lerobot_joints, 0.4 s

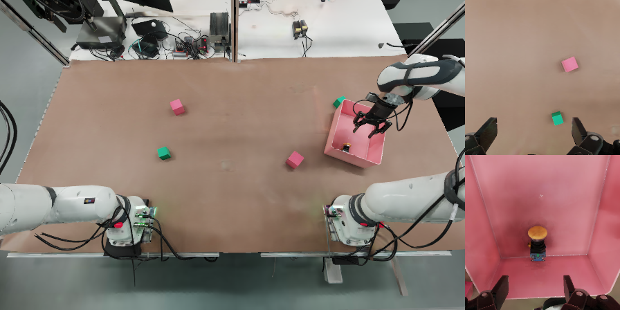R joints -7 2 -9 -138 4 113 7, 345 -610 145, -43 17 -89, -40 -92 2, 66. L joints 2 -9 -7 -90 0 85 -8, 503 491 555, 6 2 -100, 7 -100 -1, 85. Camera -52 20 935, 35 1 -94, 0 -100 -1
{"right_j1.pos": -7.0, "right_j2.pos": 1.8, "right_j3.pos": -9.0, "right_j4.pos": -138.1, "right_j5.pos": 3.9, "right_j6.pos": 113.0, "right_j7.pos": 7.1, "right_grip.pos": 78, "left_j1.pos": 2.1, "left_j2.pos": -9.4, "left_j3.pos": -7.1, "left_j4.pos": -90.1, "left_j5.pos": 0.0, "left_j6.pos": 84.9, "left_j7.pos": -8.2, "left_grip.pos": 100}

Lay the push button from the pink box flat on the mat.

{"right_j1.pos": -7.4, "right_j2.pos": 3.6, "right_j3.pos": -9.2, "right_j4.pos": -140.9, "right_j5.pos": 6.2, "right_j6.pos": 117.1, "right_j7.pos": 6.5, "right_grip.pos": 78, "left_j1.pos": 2.1, "left_j2.pos": -9.4, "left_j3.pos": -7.1, "left_j4.pos": -90.1, "left_j5.pos": 0.0, "left_j6.pos": 84.9, "left_j7.pos": -8.2, "left_grip.pos": 100}
